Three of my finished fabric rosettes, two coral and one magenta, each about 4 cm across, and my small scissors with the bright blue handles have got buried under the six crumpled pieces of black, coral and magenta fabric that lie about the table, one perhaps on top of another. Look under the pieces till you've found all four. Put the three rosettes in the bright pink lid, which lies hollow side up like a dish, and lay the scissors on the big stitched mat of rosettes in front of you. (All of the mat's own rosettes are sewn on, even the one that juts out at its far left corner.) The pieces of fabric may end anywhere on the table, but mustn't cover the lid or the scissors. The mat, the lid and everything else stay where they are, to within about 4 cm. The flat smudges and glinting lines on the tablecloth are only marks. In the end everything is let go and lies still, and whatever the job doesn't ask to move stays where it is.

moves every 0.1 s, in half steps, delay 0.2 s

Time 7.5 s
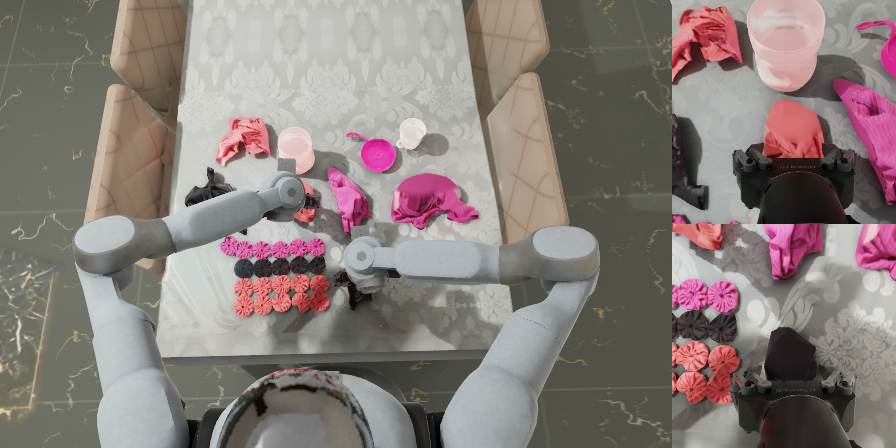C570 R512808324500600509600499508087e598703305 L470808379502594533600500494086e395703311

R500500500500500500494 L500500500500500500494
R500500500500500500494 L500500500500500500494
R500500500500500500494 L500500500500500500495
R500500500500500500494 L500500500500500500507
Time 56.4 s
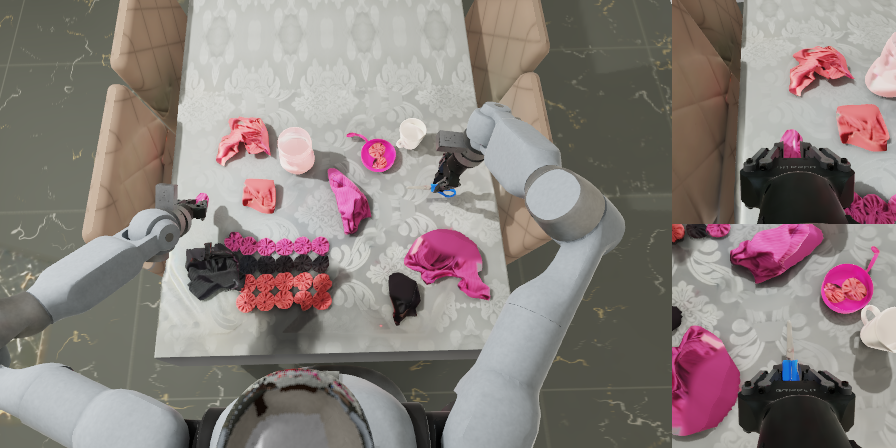C570 R562795384477597501505500600023e588668313 L409795377505581558599501490025e355690270

R500496503 L506494503
L503496503
hold
hold
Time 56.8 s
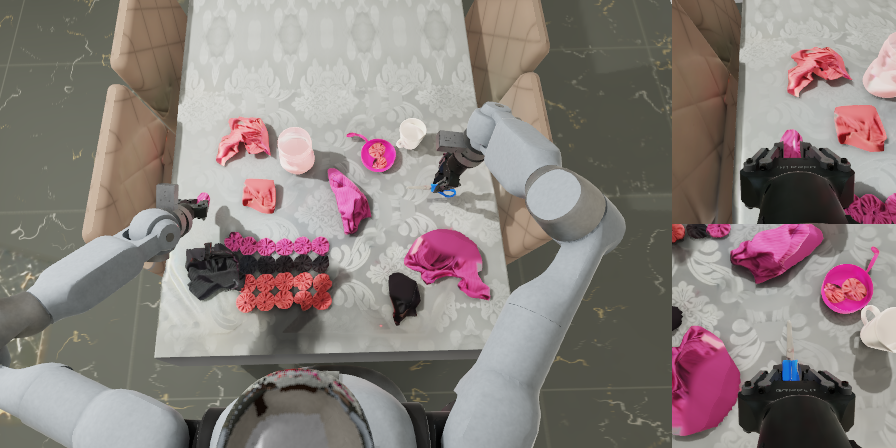C570 R562795384477597501505500600023e588667313 L409795377506581559599501489025e355690270

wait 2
R485484492500504500500 L501494501500502500500
R472468483500510500500 L501488501500504500500
R449472473501514501500 L501486501500506500500
R436488464501514501500 L504488501
R428496454499514501500 L507488501501504499500
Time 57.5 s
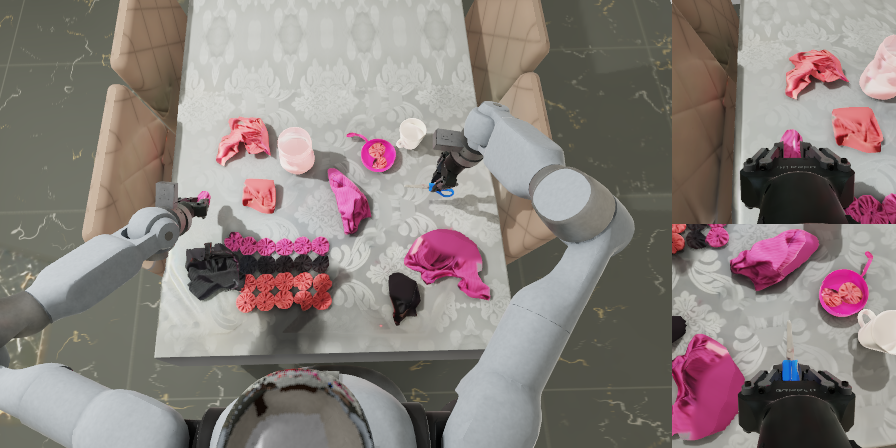C570 R559791383478597503511499599023e589663312 L410793378507581559599500487025e355690270

R453498469499508501500 L506494500
R454498470499510501500e516502491 L506496500501504501500
R447500466499518501500e518504489 L513496501501508501500
R427502456497518503500 L518494500500510500500
